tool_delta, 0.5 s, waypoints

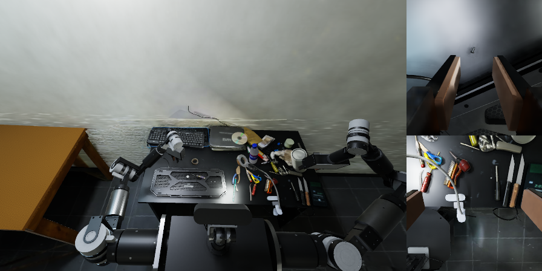R 527 764 440, 0 96 30, 100 0 -1, 74. L -168 1058 662, 0 100 0, 87 0 -49, 23. Camera 1129, 1 77 64, 100 -2 0

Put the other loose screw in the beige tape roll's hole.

L496497555500500518501
